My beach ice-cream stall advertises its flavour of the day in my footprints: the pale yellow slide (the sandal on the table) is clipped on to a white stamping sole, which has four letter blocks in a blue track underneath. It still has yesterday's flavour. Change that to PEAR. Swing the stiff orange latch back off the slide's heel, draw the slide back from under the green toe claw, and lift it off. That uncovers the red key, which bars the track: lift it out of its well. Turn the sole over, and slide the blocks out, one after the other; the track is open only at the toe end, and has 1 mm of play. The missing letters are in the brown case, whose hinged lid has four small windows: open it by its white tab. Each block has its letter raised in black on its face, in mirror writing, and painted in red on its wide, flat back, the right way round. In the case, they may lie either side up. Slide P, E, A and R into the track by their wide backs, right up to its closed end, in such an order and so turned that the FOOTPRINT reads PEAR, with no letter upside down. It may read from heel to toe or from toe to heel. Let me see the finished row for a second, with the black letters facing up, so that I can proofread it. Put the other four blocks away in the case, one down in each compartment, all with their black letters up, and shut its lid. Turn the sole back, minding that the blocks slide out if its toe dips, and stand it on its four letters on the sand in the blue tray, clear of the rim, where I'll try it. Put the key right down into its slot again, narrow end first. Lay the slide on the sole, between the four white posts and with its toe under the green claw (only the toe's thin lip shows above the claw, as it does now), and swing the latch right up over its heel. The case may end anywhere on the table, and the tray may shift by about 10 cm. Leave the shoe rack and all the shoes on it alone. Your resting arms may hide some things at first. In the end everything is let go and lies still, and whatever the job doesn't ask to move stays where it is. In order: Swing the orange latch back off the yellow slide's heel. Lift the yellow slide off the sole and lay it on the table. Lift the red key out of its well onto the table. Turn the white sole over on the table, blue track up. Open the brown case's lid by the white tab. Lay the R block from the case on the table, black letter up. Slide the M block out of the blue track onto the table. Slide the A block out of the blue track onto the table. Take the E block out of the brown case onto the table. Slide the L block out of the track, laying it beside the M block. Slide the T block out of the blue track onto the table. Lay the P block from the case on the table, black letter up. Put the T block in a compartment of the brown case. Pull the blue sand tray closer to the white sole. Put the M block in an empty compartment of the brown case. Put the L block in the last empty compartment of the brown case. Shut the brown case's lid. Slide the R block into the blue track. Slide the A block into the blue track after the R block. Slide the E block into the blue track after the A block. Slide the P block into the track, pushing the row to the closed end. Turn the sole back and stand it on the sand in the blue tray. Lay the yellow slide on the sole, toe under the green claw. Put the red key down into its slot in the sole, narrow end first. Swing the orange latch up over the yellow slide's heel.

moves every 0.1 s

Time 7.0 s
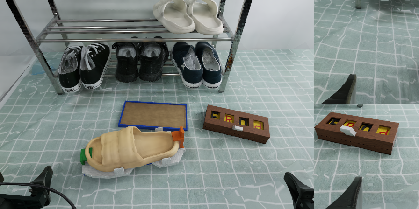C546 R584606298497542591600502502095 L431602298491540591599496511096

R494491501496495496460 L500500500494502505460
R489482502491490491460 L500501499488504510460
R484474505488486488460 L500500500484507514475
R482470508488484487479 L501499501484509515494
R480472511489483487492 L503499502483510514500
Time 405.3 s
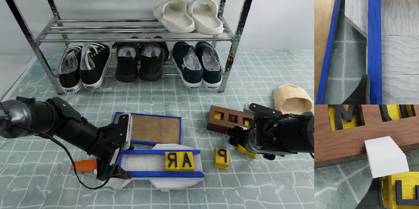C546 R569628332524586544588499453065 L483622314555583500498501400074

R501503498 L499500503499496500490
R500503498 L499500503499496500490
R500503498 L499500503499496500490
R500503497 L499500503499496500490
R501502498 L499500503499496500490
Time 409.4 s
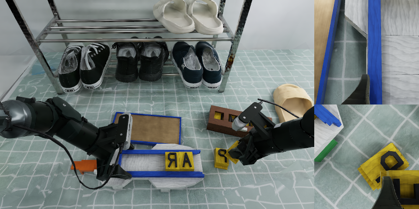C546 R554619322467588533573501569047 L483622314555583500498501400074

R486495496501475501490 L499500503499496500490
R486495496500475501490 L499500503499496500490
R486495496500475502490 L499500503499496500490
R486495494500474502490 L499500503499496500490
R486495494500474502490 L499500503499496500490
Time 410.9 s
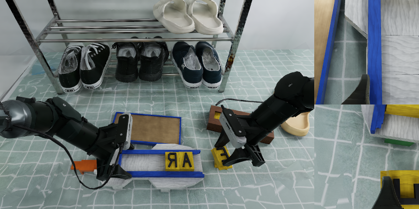C546 R542618316453588489482503598047 L483622314555583500498501400074

R488497495501487503490 L499500503499496500490
R487497495501488503490 L499500503499496500490
R488497495500490503490 L499500503499496500490
R490497496500493503490 L499500503499496500490
R492497497500495503490 L499500503499496500490
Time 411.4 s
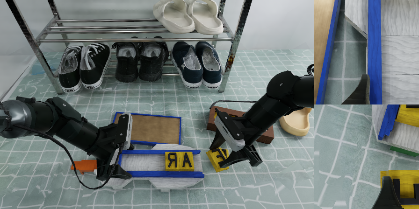C546 R539619315453587485471501596047 L483622314555583500498501400074

R493496498500497502490 L499500503499496500490
R493496498500498502490 L499500503499496500490
R493496499 L499500503499496500490
R493496499 L499500503499496500490
R494496499 L499500503499496500490
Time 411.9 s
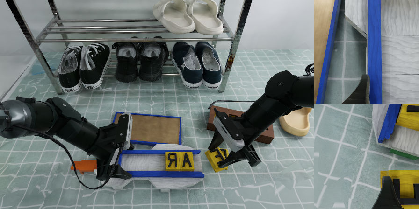C546 R538618315452587484470501595047 L483622314555583500498501400074

R496497499 L499500503499496500490
R498498499 L499500503499496500490
L499500503499496500490
L499500503499496500490
L499500503499496500490
L499500503499496500490
L499500503499496500490
L499500503499496500490
R504499496 L499500503499496500490
R507499492500502500490 L499500503499496500490
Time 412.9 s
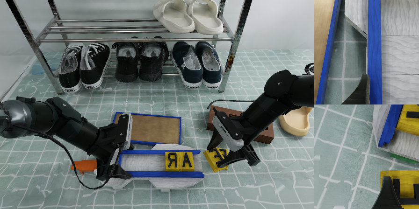C546 R538618314452586483469501595047 L483622314555583500498501400074

R503500492 L499500503499496500490
R498500495 L499500503499496500490
R494500499 L499500503499496500490
R492501500 L499500503499496500490
R492501502 L499500503499496500490
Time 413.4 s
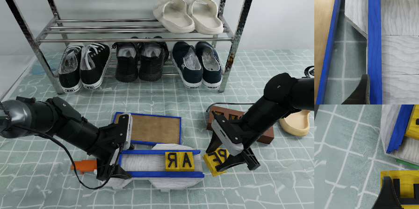C546 R536618312452586482468501595047 L483622314555583500498501400074

R494502503501503500490 L499500503499496500490
R495504503501503499490 L499500503499496500490
R496505503 L499500503499496500490
R497505503 L499500503499496500490
R499504504 L499500503499496500490
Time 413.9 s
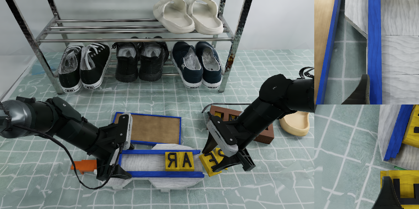C546 R534618312452586483468501595047 L483622314555583500498501400074

R499503505 L499500503499496500490
R499502506 L499500503499496500490
R499501508 L499500503499496500490
R498501508 L499500503499496500490
R498501508 L499500503499496500490
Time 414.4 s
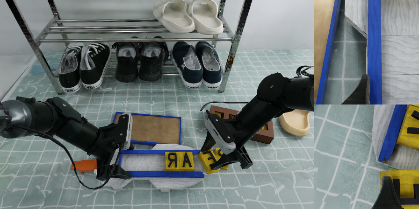C546 R533618314452586484469501595047 L483622314555583500498501400074

R498501506 L499500503499496500490
R499501505500503500490 L499500503499496500490
R499501505501503500490 L499500503499496500490
R499501505501503500490 L499500503499496500490
R499501505501503500490 L499500503499496500490
R499501505501503500490 L499500503499496500490
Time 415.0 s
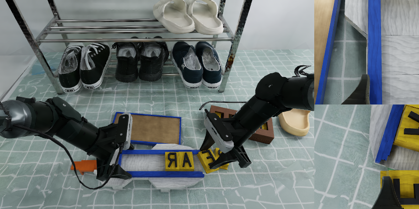C546 R533619314451586484470501595047 L483622314555583500499501400074

R499500504 L499500503499497500490
R500500504 L499500503
R500500504 L499500502
R500500503
hold
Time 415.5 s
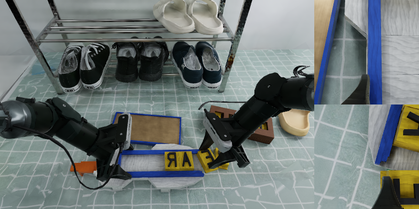C546 R532619315451586485471501596047 L483623314555583499500499400074

hold
hold
R499500502500502500490
R498501502500504499490
R497501502500507499490
R496500501500508500490
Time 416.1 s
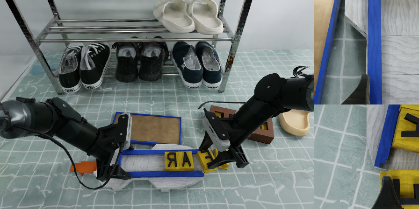C546 R532619315451586485475503597047 L483623314555583500500499400074

R495500501501511500490
R494500500502513500490
R491500500502514500490
R490500499502514500490
R486499499501512500490
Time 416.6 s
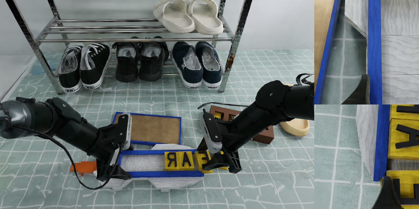C546 R529619314450586495493502600047 L483623314555583500500499400074

R482499498500511500490
R482499499501506500490
R483499499501503500490
R486500499
R490500500
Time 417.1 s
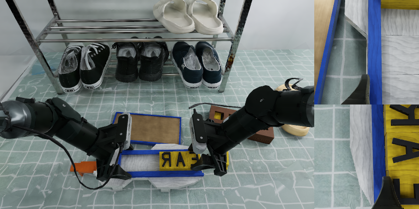C546 R523619314450586500501500600047 L483623314555583500500499400074

R491500500
R491500500
R490500500
R490500500
R491500500
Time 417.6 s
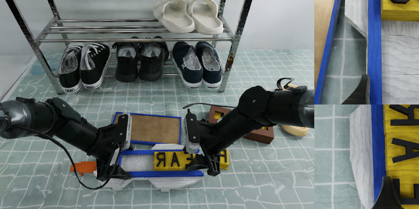C546 R519619314449586500501501600047 L483623314555583500501499400074

R494500500
R497500500
hold
hold
hold
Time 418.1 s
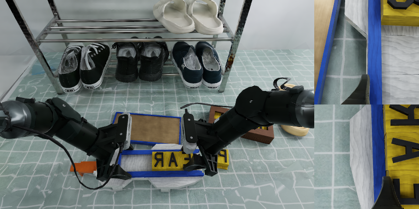C546 R518619314450586500501501600047 L483623314555583500501499400074

hold
hold
hold
hold
R500500501500500500514
